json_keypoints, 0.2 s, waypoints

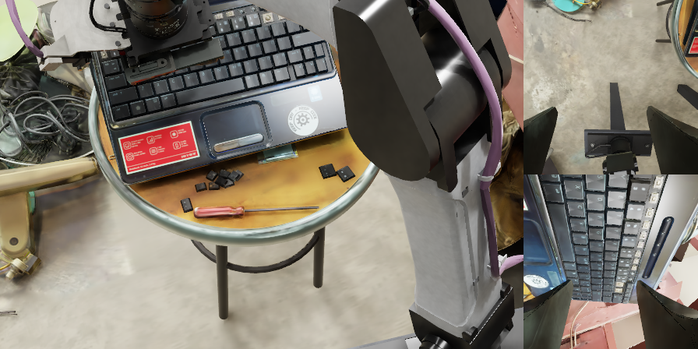R 391 -43 142, 37 -3 -93, 93 9 36, 60. L 277 280 317, 47 2 -88, 3 -100 0, 87. Camera -120 4 713, 48 -12 -87, -23 -97 0
{"right": {"points": [347.2, -39.7, 254.0, 354.0, -47.1, 127.9, 428.4, -39.6, 157.0]}, "left": {"points": [219.8, 277.9, 422.8, 278.4, 226.5, 317.1, 275.1, 333.4, 317.3]}}

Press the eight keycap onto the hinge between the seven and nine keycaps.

{"right": {"points": [327.0, -16.8, 283.1, 337.8, -19.4, 157.2, 411.0, -15.8, 188.6]}, "left": {"points": [219.7, 277.9, 423.0, 278.4, 226.4, 317.3, 275.1, 333.3, 317.5]}}
